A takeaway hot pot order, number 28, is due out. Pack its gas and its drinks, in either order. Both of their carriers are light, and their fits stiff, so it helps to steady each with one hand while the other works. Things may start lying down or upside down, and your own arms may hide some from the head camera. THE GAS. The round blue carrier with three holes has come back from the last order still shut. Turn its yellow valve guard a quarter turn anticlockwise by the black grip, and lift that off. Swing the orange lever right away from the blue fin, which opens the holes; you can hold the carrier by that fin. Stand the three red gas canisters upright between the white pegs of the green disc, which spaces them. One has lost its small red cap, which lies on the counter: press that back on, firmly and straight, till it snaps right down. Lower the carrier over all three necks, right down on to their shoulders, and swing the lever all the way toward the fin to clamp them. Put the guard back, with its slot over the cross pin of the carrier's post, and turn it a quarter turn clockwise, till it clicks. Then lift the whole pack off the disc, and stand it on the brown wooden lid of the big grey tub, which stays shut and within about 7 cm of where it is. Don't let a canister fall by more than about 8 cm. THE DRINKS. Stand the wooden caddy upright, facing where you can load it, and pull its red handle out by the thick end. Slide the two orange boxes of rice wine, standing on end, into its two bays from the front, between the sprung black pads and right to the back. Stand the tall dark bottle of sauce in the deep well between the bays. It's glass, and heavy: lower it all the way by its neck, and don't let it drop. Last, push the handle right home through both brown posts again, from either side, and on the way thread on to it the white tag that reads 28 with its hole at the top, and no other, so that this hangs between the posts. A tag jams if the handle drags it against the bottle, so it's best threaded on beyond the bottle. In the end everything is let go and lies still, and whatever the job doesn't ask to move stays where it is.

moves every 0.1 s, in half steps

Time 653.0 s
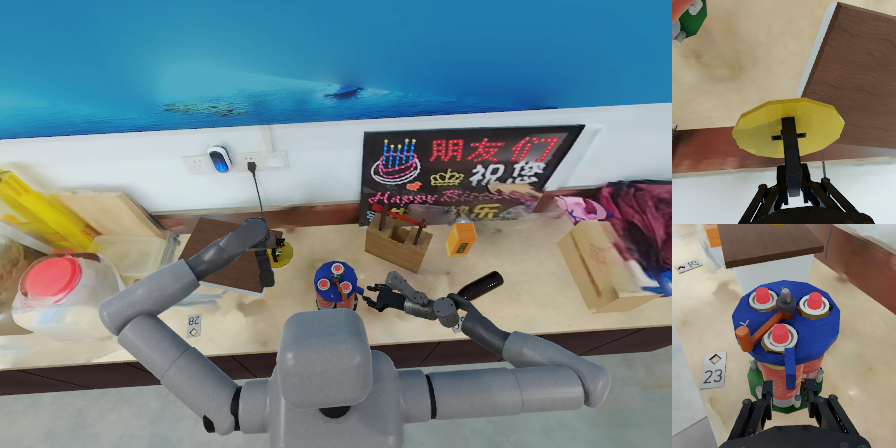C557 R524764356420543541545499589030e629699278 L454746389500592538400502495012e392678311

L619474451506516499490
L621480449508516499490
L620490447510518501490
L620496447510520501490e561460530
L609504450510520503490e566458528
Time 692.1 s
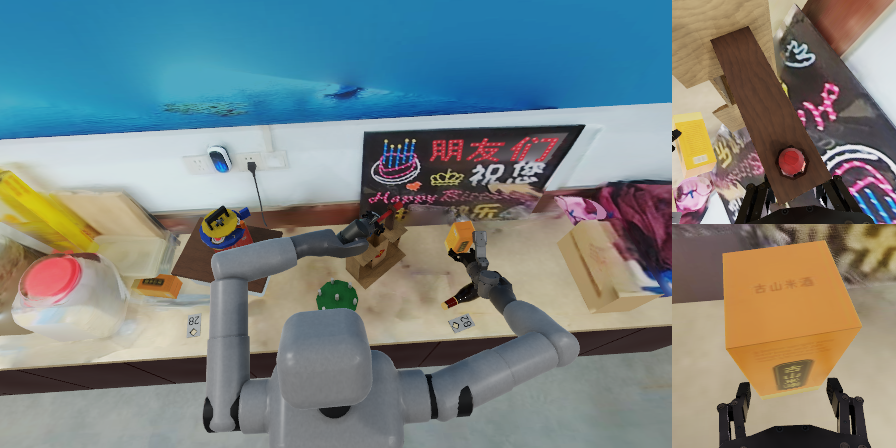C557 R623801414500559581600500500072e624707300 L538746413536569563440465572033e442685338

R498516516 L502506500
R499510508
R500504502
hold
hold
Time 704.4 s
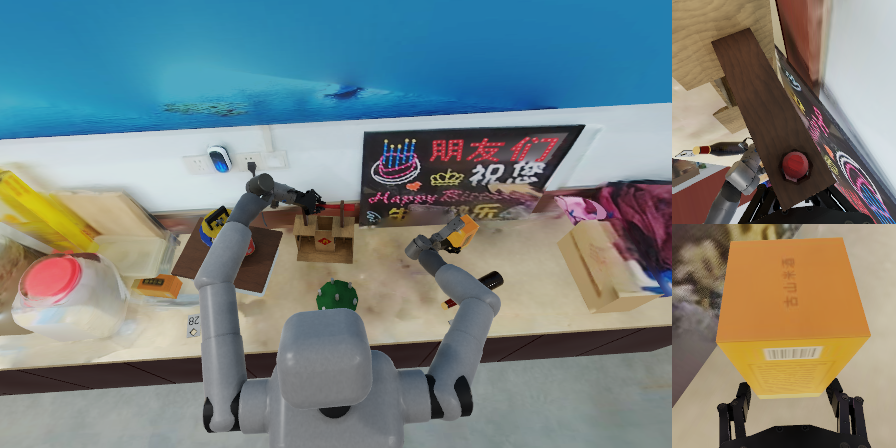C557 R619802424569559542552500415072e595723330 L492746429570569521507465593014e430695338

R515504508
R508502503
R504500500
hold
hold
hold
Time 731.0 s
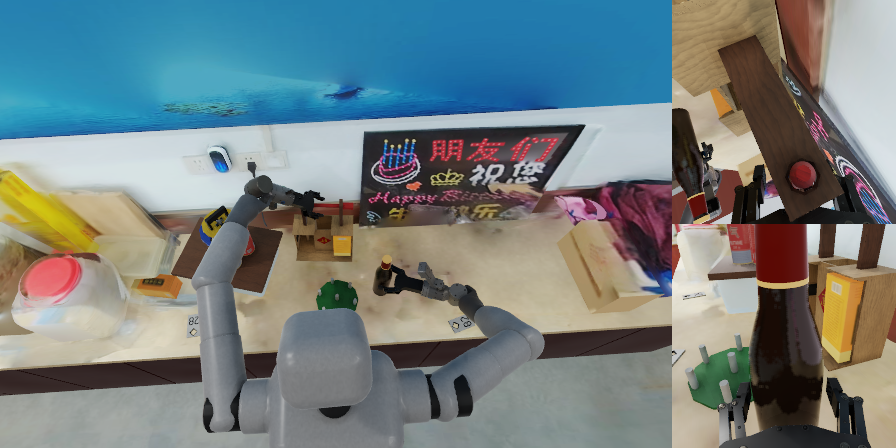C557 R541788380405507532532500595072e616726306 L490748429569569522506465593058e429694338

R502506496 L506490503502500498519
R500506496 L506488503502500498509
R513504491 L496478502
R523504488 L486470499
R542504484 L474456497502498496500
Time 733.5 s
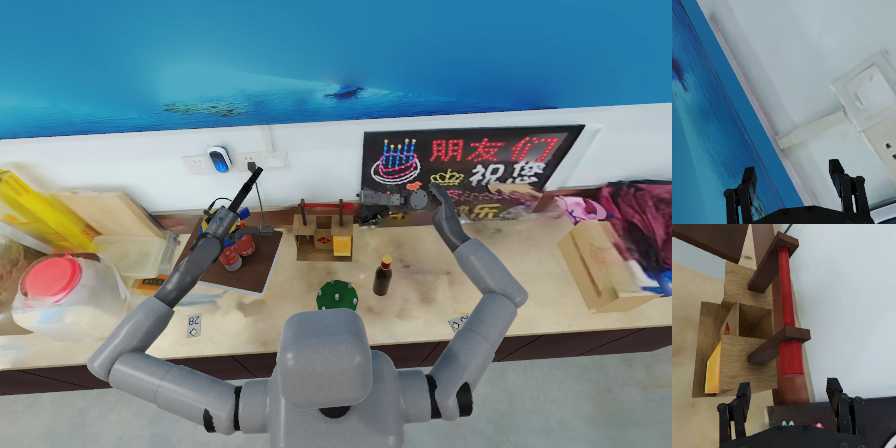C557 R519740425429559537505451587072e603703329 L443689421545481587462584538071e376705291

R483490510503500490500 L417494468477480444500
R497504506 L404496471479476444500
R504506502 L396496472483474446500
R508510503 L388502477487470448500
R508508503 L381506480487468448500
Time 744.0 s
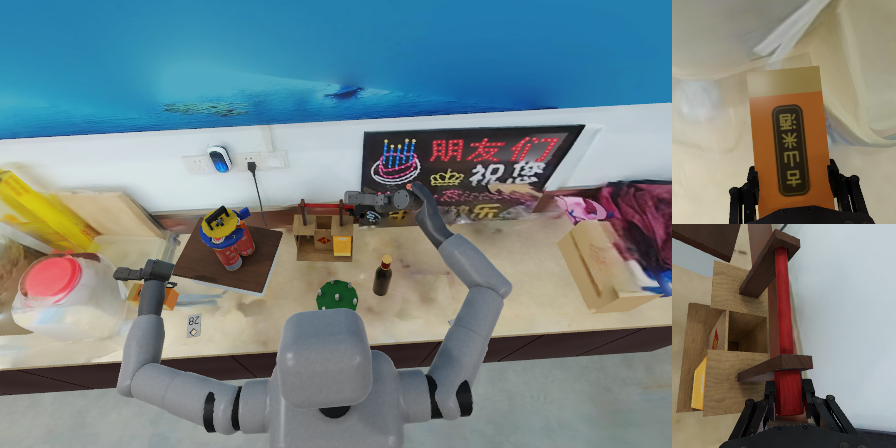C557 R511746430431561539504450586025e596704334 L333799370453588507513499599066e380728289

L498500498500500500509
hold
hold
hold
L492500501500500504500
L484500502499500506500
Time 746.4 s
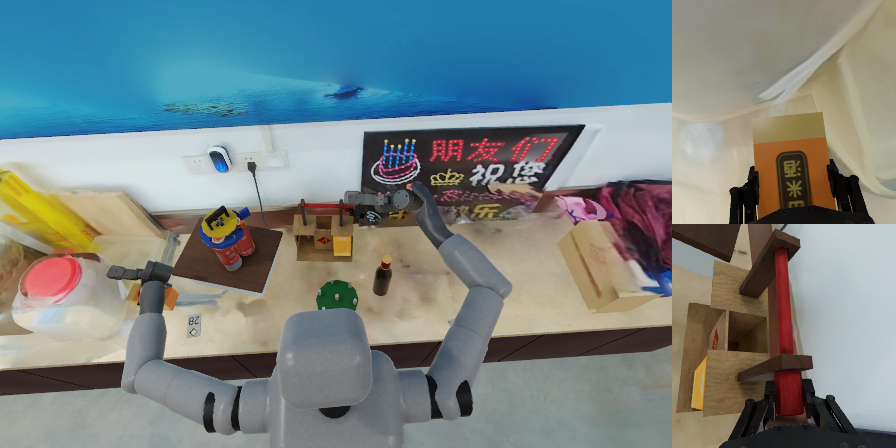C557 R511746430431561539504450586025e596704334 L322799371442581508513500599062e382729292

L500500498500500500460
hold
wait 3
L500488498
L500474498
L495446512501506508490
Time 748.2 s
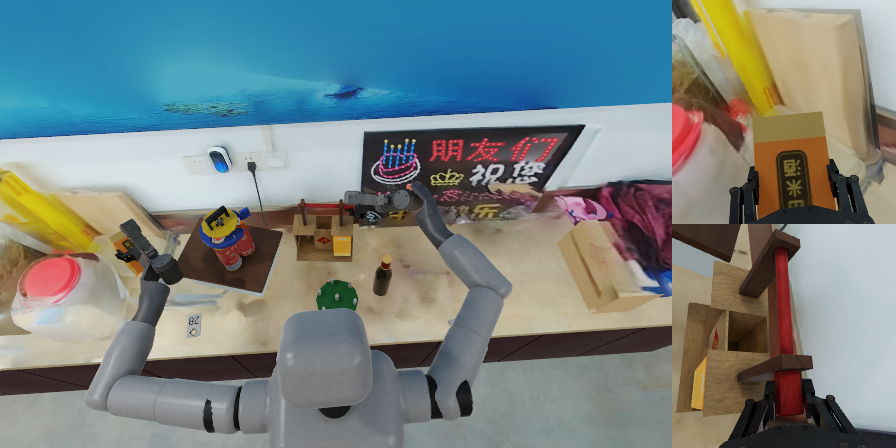C557 R511746430431561539504450586025e596704334 L328746393422533553561521576062e374715279

L582408522500544544490e490470455
L597418511500544542490
L606428504500542540490
L613438495502540538490
L616446487503538534490
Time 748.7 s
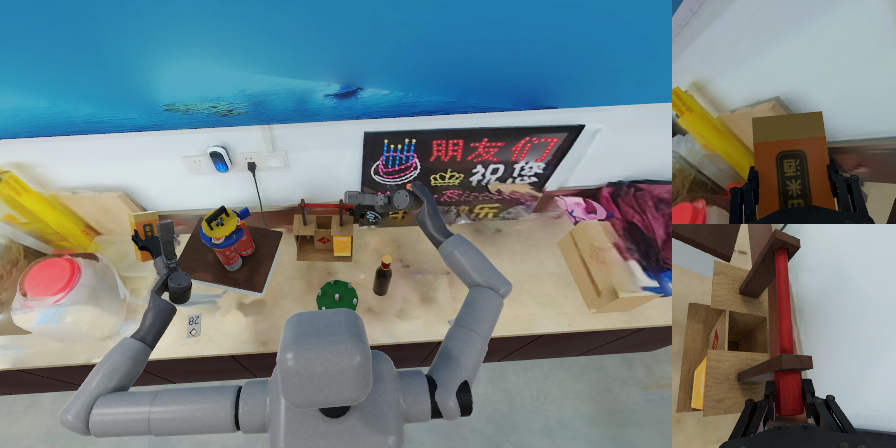C557 R511746430431561539504450586025e596704334 L356724396444505582573550547062e372703267

L615448479505536533490
L613444477509534531490
L609438476515530530490
L605430478521528528490
L594418487527526531490e504474498
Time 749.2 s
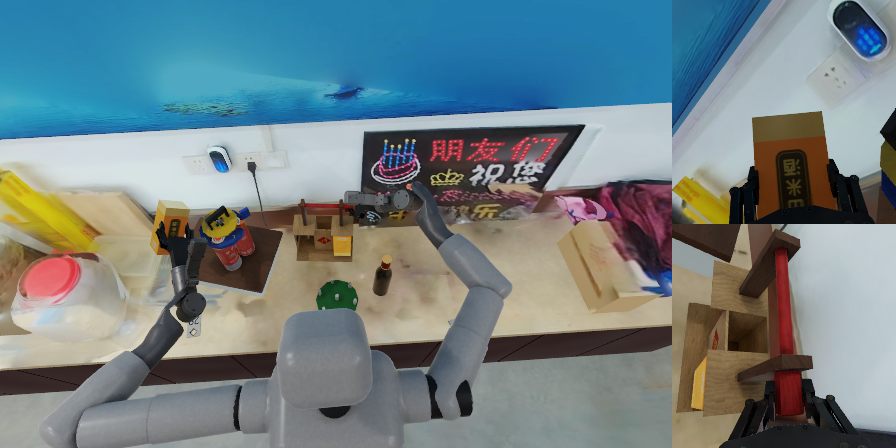C557 R511746430431561539504450586025e596704334 L384708390471480594568565535062e373695261

L587410496533524531490e501490510
L587416510531526535490
L588430521526526539490
L596452527520524542490
L606472528514524546490
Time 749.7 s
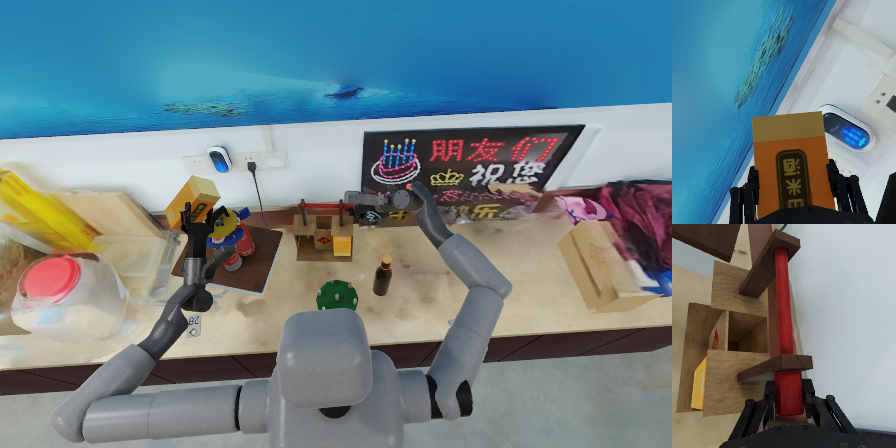C557 R511746430431561539504450586025e596704334 L406692394503456590552578536062e372699265

L610502525508524545490
L608516523504524547490
L605536516498522546490
L601544512498520546490
L598562505496518546490
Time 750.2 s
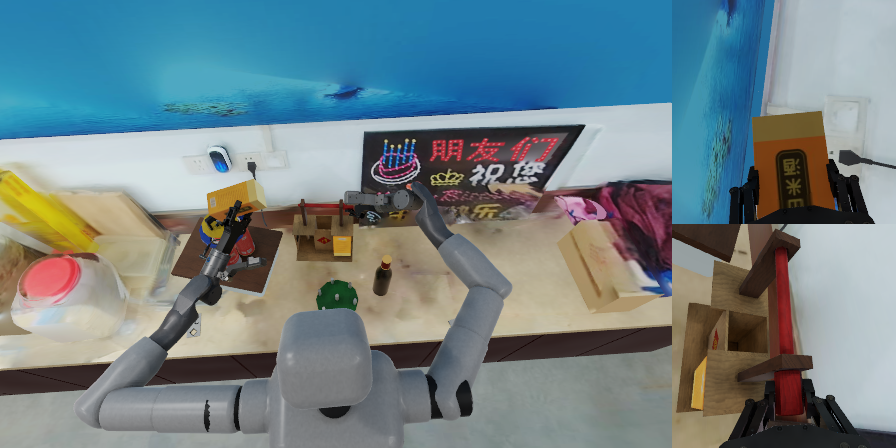C557 R511746430431561539504450586025e596704334 L439703399543469585515595527062e373713272

L592568503496516546490
L585578498494514546490e510544519
L579584496494512546490e512544517
L569592491493510548490
L566596486495512550490
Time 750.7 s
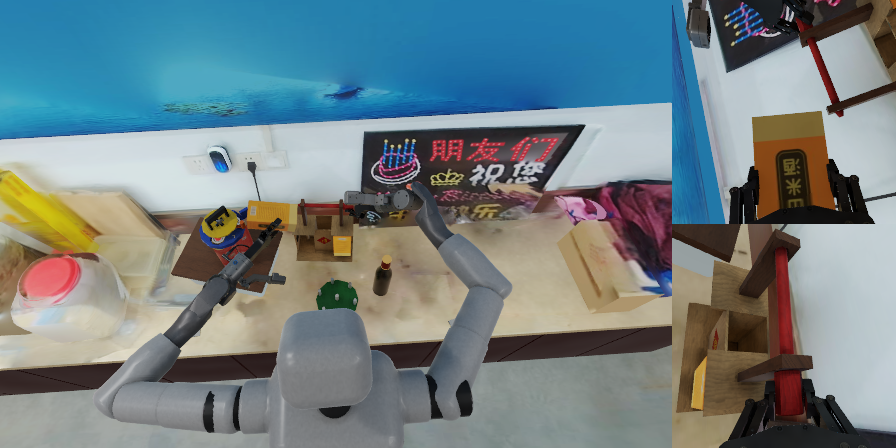C557 R511746430431561539504450586025e596704334 L457725398559497581477595520062e375721276

L558598483497510552490
L552602483497506552490
L546604482499504556490e516538520
L540606482500504558490e522546522
L530604485504498559490
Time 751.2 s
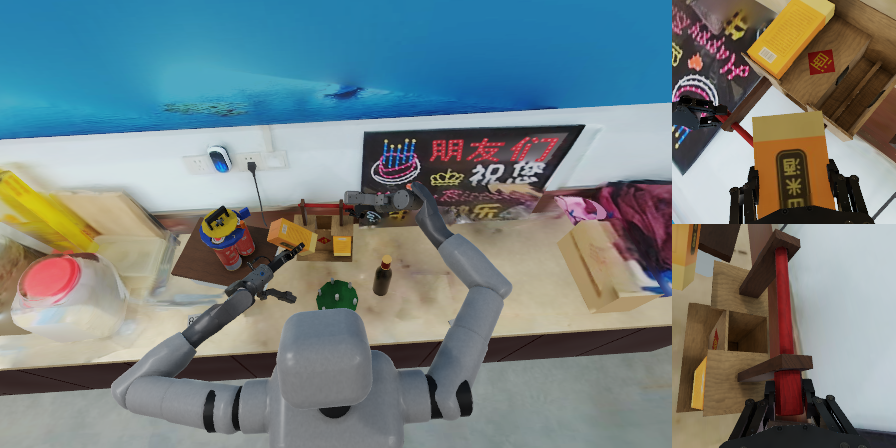C557 R511746430431561539504450586025e596704334 L469757394552534578428566519062e380730282

L523604486506496559490
L521604492503492557490
L518606498502488559490
L513600507499488550490
L511594513494488542490e565562538
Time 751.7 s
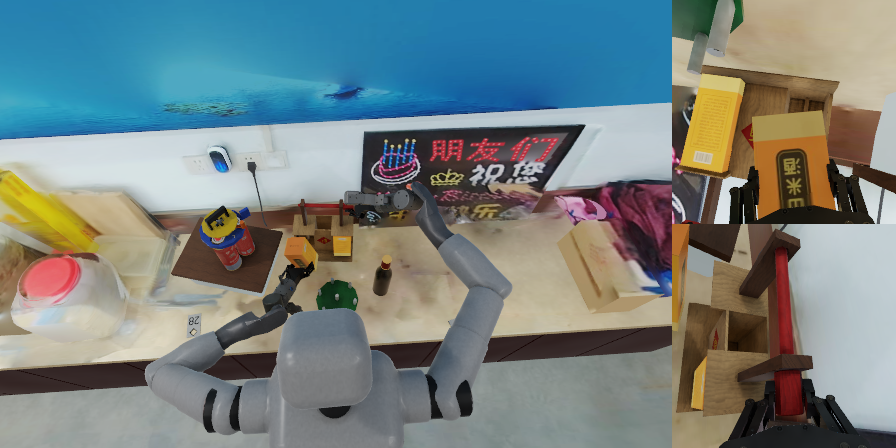C557 R511746430431561539504450586025e596704334 L471783393524552582404525512062e389742291

L500572522495490536490e559552534
L500558520493490529490
L496536518498492522490
L502518516501496514490
L499504510501498506490
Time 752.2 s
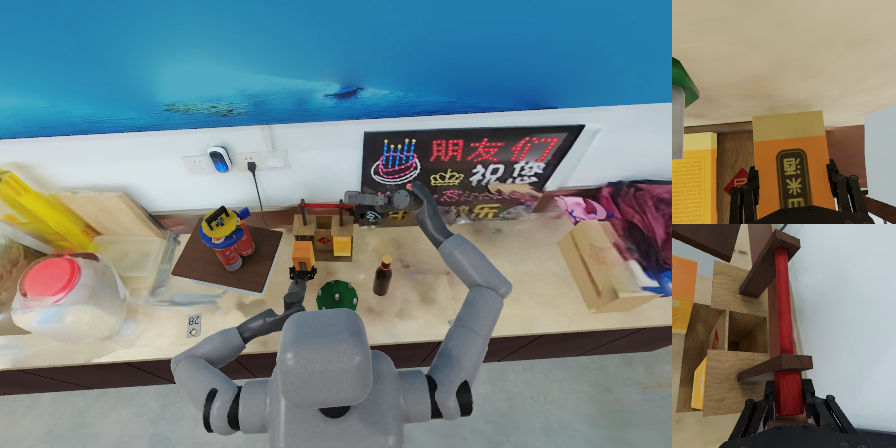C557 R511746430431561539504450586025e596704334 L470798396504560580400500504062e400751298

L501496508
L501492506
L499492506
L499492506
L499492506
L501492506
L499492506
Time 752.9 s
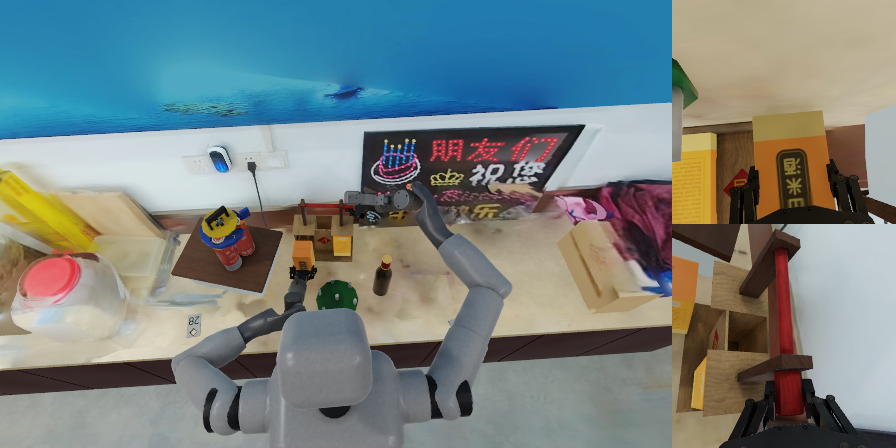C557 R511746430431561539504450586025e596704334 L470798397503559580400500504062e400751298

L500494504
L502494504
L500494504
L500494504
L500494504
L500494504
L500494504
L500496502
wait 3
R500502500 L497500508500508500490
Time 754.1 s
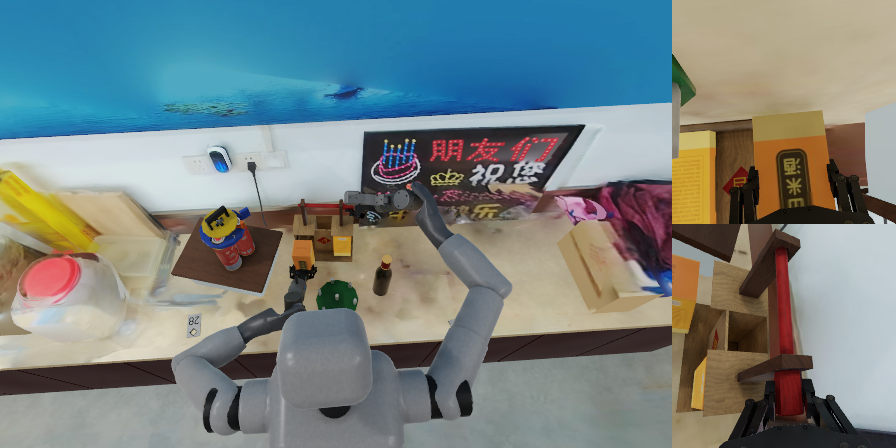C557 R511746430431561539504450586025e596704334 L470797397505559581400500506062e400750298

R502506498 L495500514502514500490
R502508498 L486502521502516502490
R502510496498500498490 L488506521502516502490
R502510496 L490504523502508502490
R502510496 L494504524
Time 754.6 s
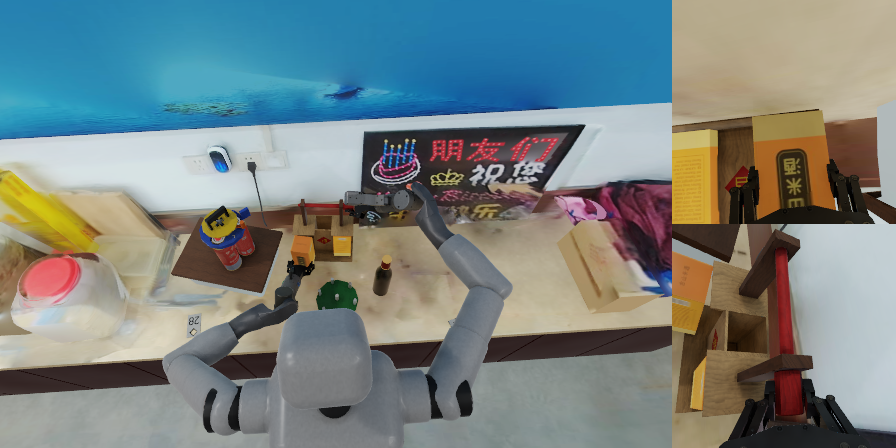C557 R511746430431561540505449586025e596705334 L468798402513558581401499517062e397747299

R502510496 L500504522
R502508496 L502502520
R502508496 L500502516
R502510496 L501500512
R502510498 L501500508
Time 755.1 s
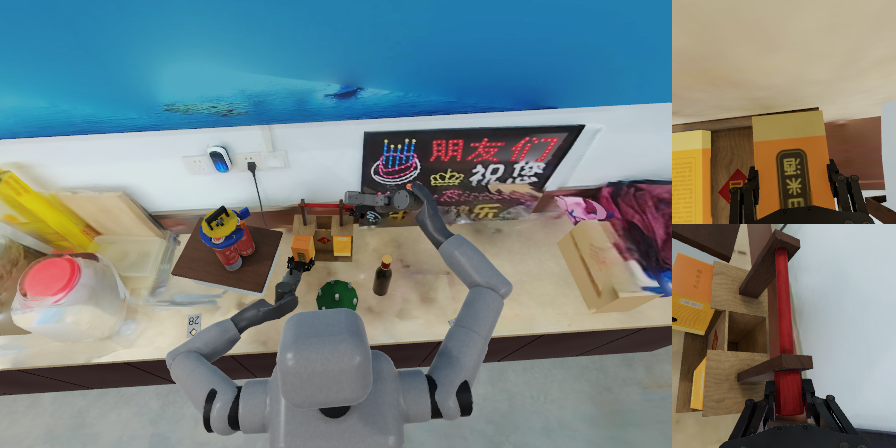C557 R511746430431561539505449586025e596704334 L468798406513558581401499517062e398747301

R502510498 L501500508
R502510496 L499500508
R502508496 L497500506
R502508496 L495500506
R502510496 L495500506
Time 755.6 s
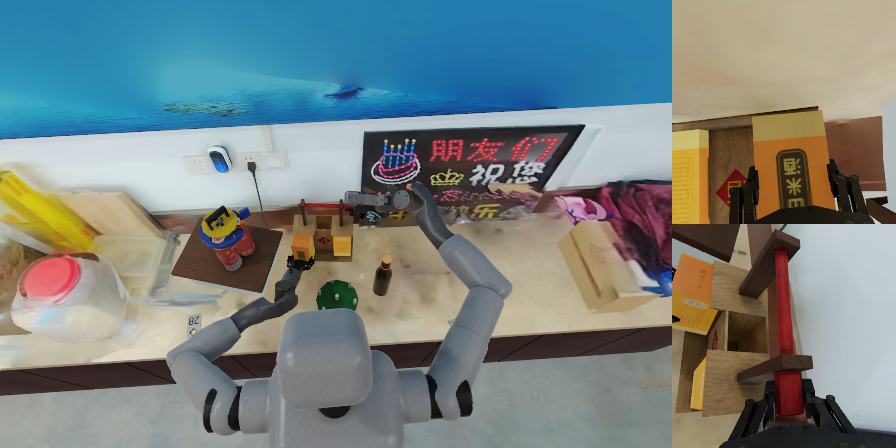C557 R511746430431561539505449586025e596704334 L468798407514558581401499517063e399747301

R502510496 L497500510
R502508496 L499500512500496500490
R502510496 L499500512
R502510496 L499500512500494500490
R502508496 L502500516500492500490
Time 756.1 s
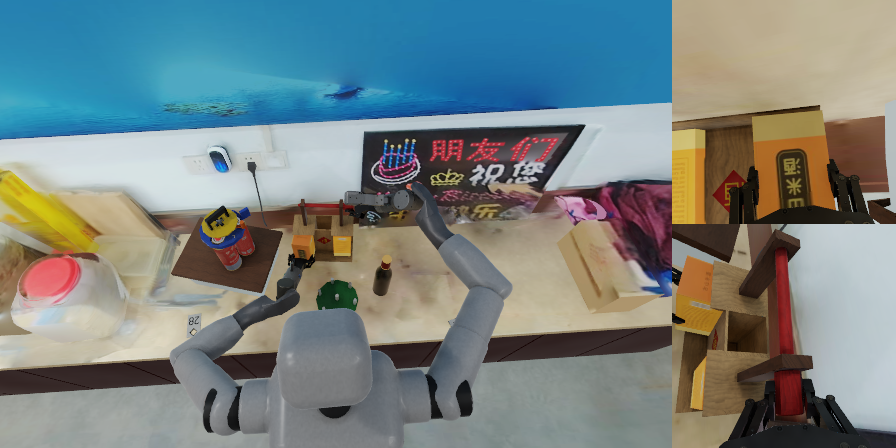C557 R511746430431561539505449586025e596704334 L469798410512558581401499514063e401748303

R502510496 L504500518500488500490
R502510496 L504500518500488500490
R502508496 L506498519500488500490
R500510496 L504498522500490500490
R500510496 L504498524
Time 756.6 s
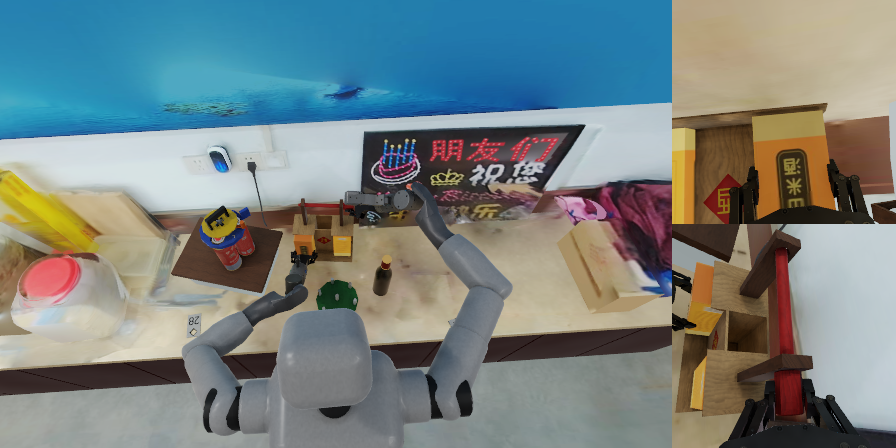C557 R511746430431561540505449586025e596704334 L470798413504558581400499506063e406750306

R500508496 L503498526
R500510496 L501498528
R500510496 L501498528500502500490
R500508496 L501498528
R500508496 L502498524
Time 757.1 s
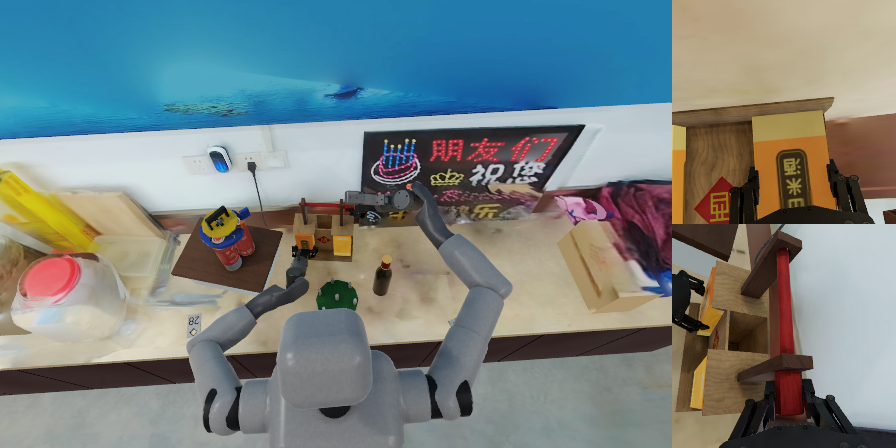C557 R511746430432561540505449586025e596704334 L471798420505558581400499507062e409749310

R501510494 L502498522500502500490
R499508494 L501498514
R497508494 L497500506
R497508494
R497508494
R497508494
R497508494
R497510494
R497508494
R497508494
R497508494
R497508494
R497508494
R497508494
R500506496498502500490
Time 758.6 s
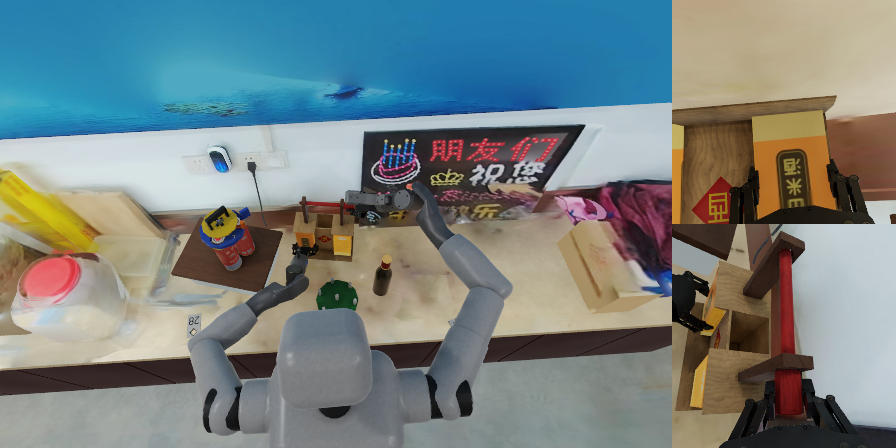C557 R512746430432561540506450586026e596704333 L471798422506558581400500508062e410749311

R504502500498506502490
R514502499
R524502498
R534502497
R540504498
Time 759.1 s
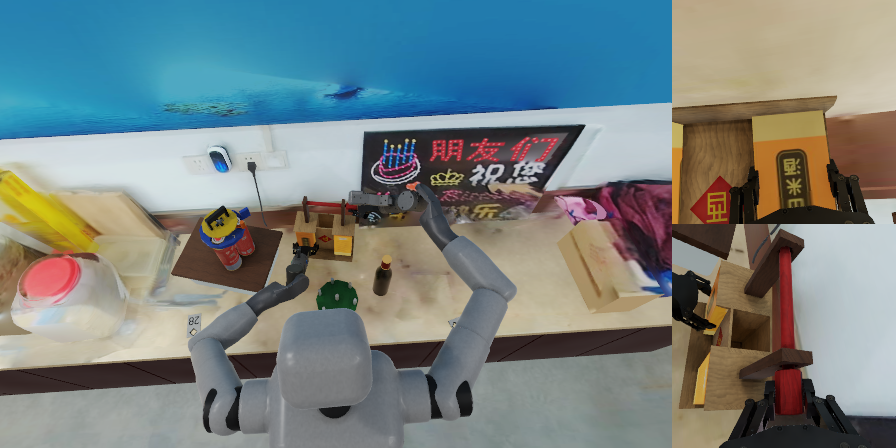C557 R515746429431560541507450586026e599705332 L472798422506558581400500508062e410749311

R558504500 L496502500
R570504499 L496502500
R581502498
R585502496
R587504496
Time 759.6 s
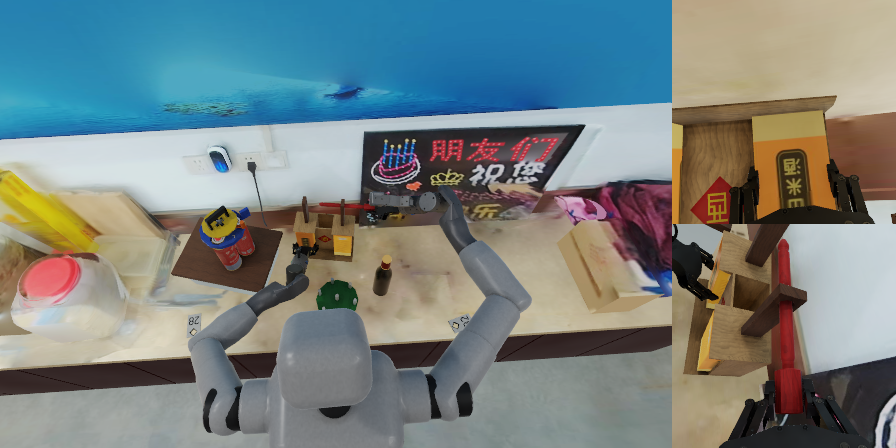C557 R532746428431561540507450586026e606704326 L471798422506558581400500508062e410749311

R585504496e527512472
R585504496e525514474
R585502498
R579502498
R572502499
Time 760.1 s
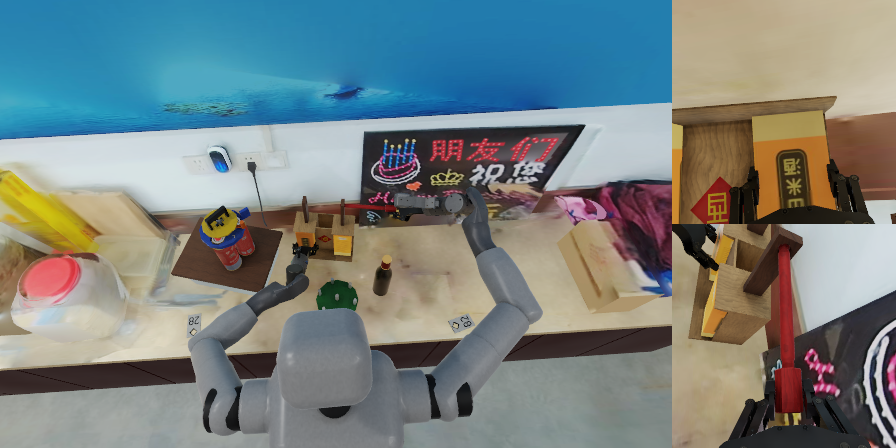C557 R550746426432561540507451587025e611706321 L471798422506558581400499508062e410749311

R554502499
R534498503
R514496503
R508494505
R504494504
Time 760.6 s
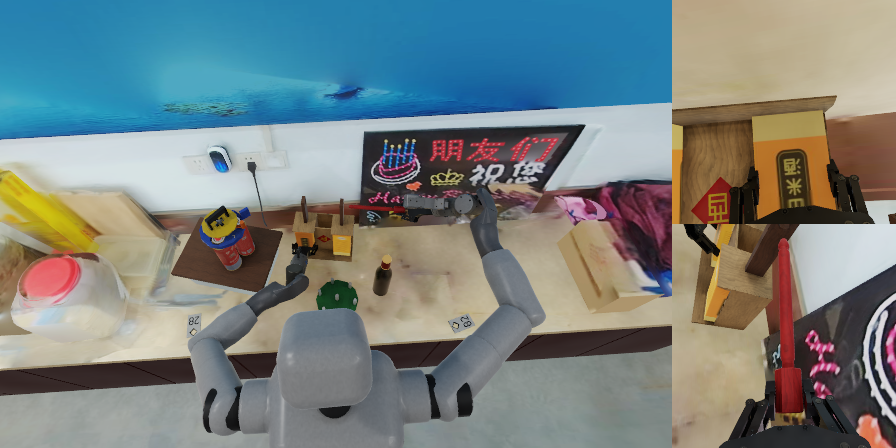C557 R556747426432562540507451587025e612706320 L471798422505558581400499507062e410749311

R504494504
R502494504
R502494504
R502496502
R502496502
R502496502
R500496502
R500496502
R500496502
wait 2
L500500500500500500514
L500502500500500500511
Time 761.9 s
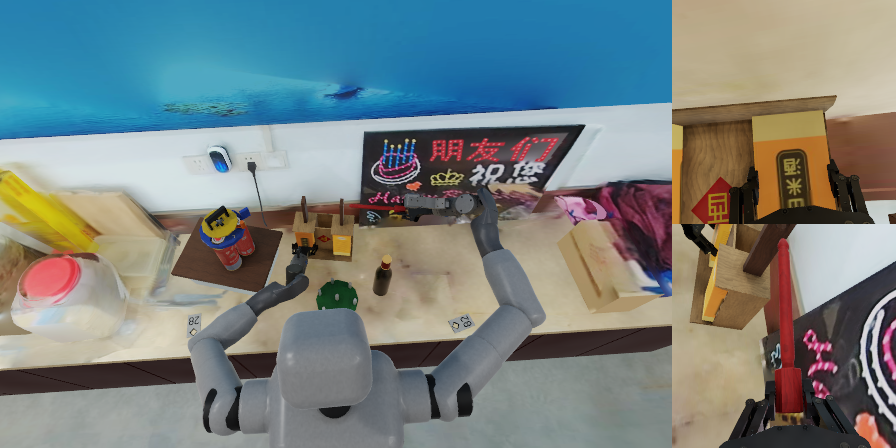C557 R556747426432561541508451587025e612706320 L471798422505558581400499507066e410749311

L500502500500500500509
L500506498
L500508496
L500508496
L499500486
L498494476
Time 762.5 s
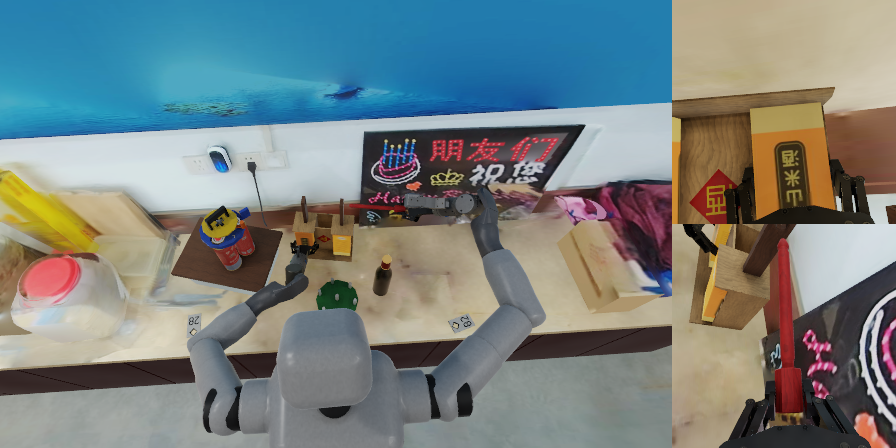C557 R556747426432561541508451587025e612706320 L470796422505557582400499507071e409749311

L498486458
L499480446496500500500
L505480450485496490500
L512482457473492483500
L521468468464488476500
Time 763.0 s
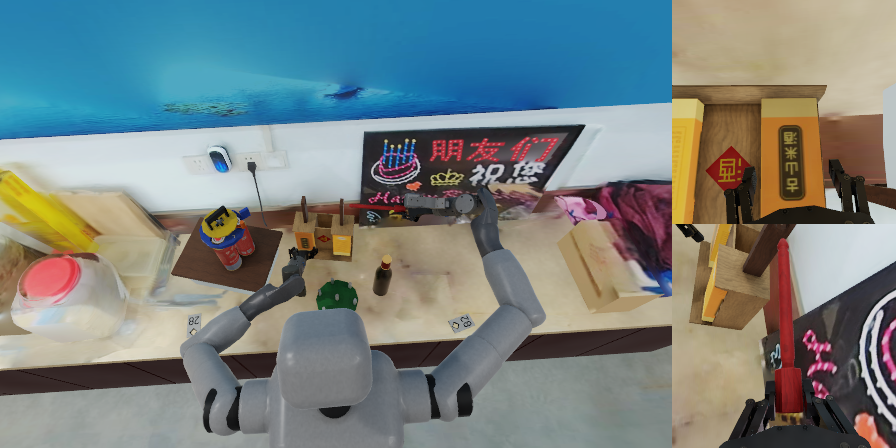C557 R556747426432561541508450587025e612706320 L471790411506568573400508501071e406748309

L531458473459484470500
L539442488461484468500
L543444492461486466500
L542444500463486468500
L540448502465486470500
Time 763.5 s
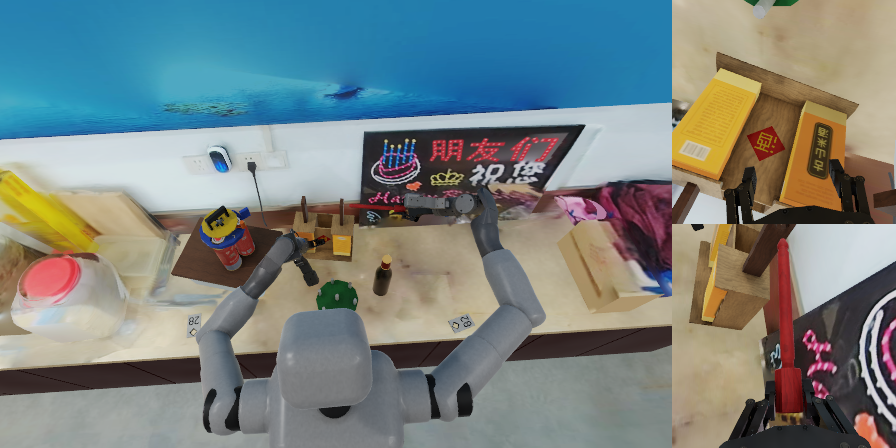C557 R556747426432561541508450587025e612706320 L481777407522586546408534479071e416744318

L546448504467488469500e494412560
L537448510466488473500
L541444512462486472500
L557440510459486466500e525416549
L559438512457486464500
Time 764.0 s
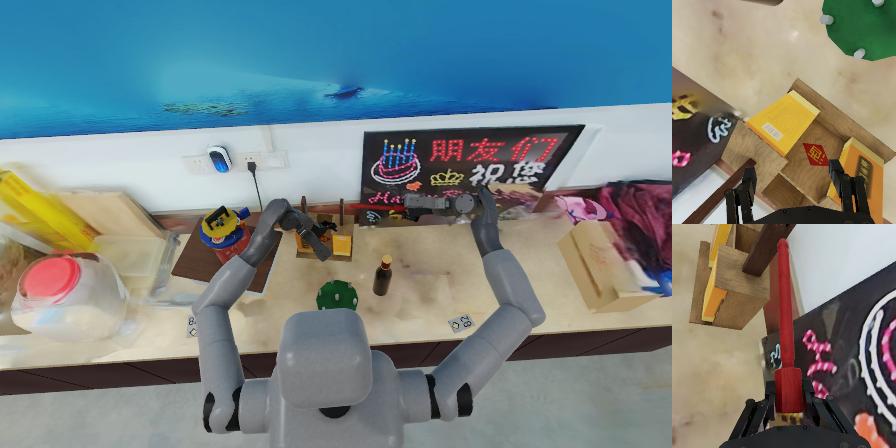C557 R556747426432561541508450587025e612706320 L496761408546587519426550454071e419724331

L559442510455484464500
L566448502453484463500
L566454500453484463500
L563466492453482465500
L564474484453482465500
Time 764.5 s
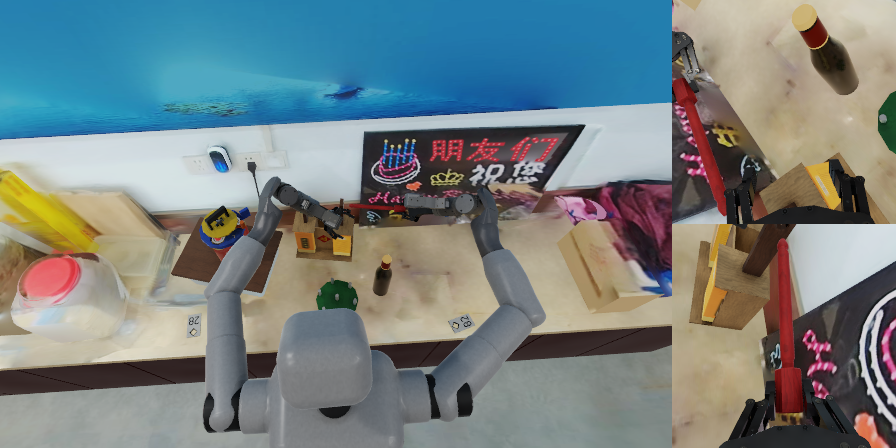C557 R556747426432561541508450587025e612706320 L514747407574567495454545424071e429714337

L563486470453482465500
L564496458451482465500
L562514438451480463500e466562479
L559526425451478463500e445580463
L541552413458480476500
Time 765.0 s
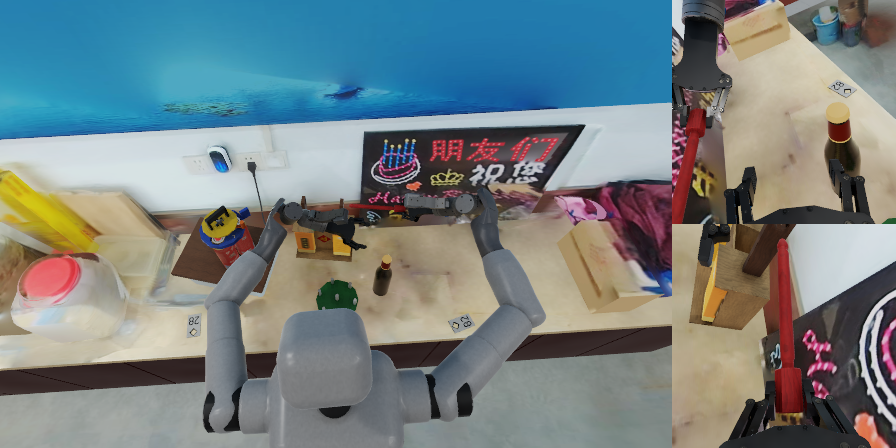C557 R556747426432561541508450587025e612706320 L529747395593535491483519403071e425726333

L537550409464482476500
L526542422472486481500
L518540435479490486500
L512526455487494491500
L507522469490496495500
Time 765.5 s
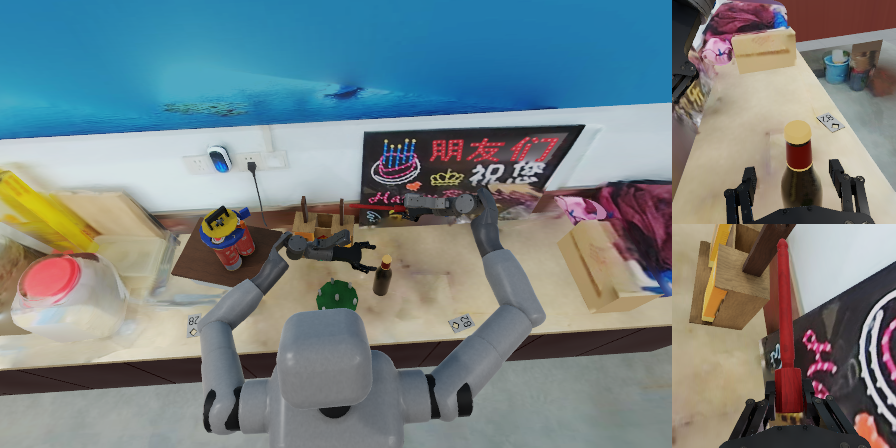C557 R556747426432561541508450587025e612706320 L535755381598522496496502400071e417741322

L504510484494498497500
L501506490
L501504494
L501504494
L500504496
L500504496
L500504496
L500504496
L500504496
L500504496
L500506496
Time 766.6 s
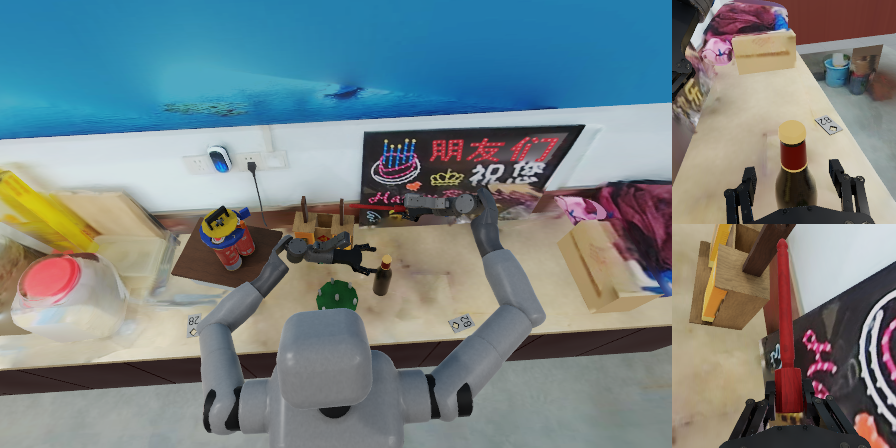C557 R556747426432561541508450587025e612706320 L535755380598521496496501400071e417742321

L500504498
hold
hold
hold
L512504497500500500478
L525504494500502500478
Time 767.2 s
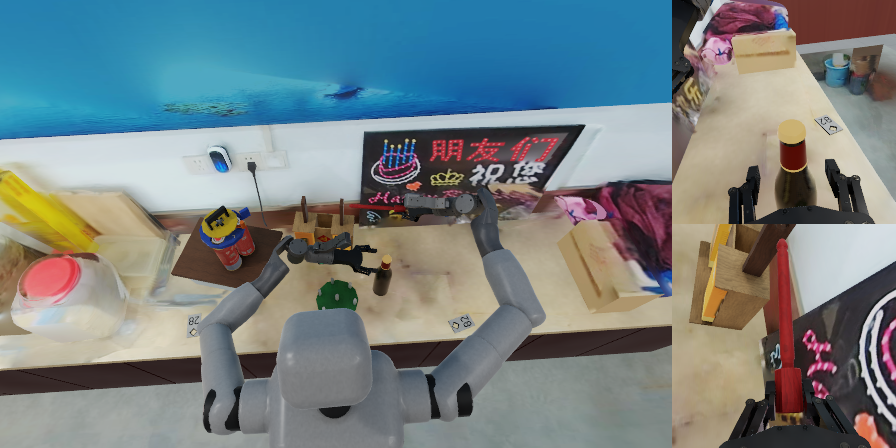C557 R556747426432561541508450587025e612706320 L536756379598521496496500400058e417742321

L539506494500502500486
L544508498
L538506498
L528504499
L514502499
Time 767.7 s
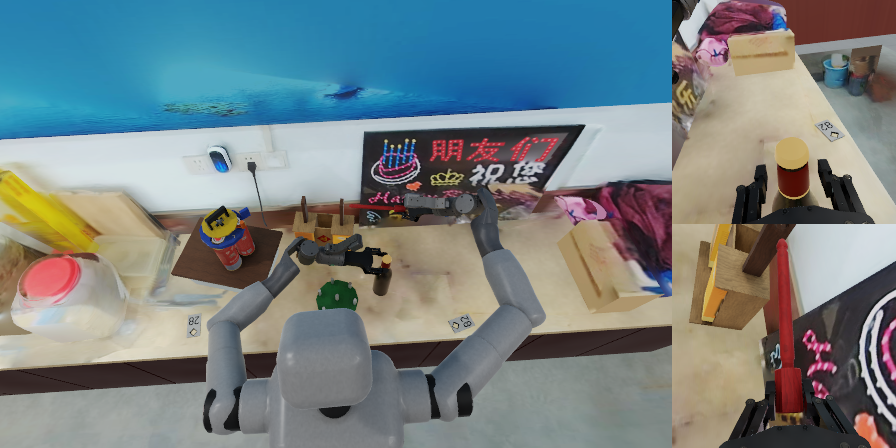C557 R556747426432561541508450587025e612706320 L544757379598521496496500400050e423743323

L506500501
hold
hold
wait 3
L502500500500500500460
L500500500500500500460
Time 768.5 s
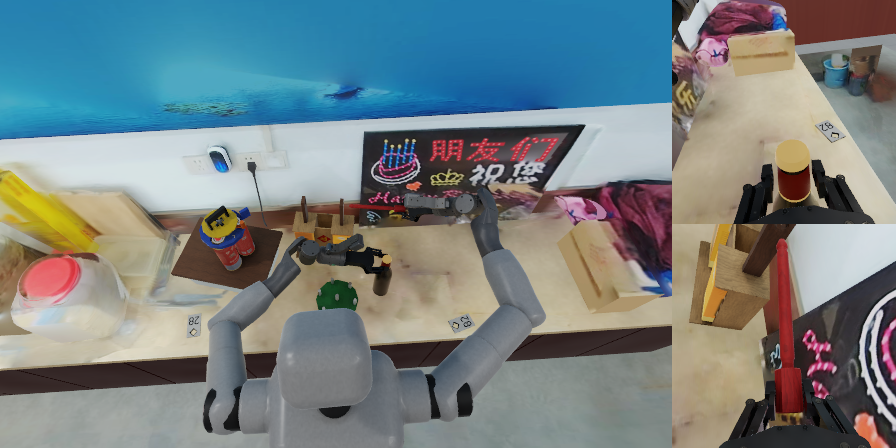C557 R556747426432561541508450587025e612706320 L545757379598521496496500400032e424743323

L500500500500500500461
L500500500500500500474
L500500500500500500475
L500500500500500500475
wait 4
L500486500
L500474500
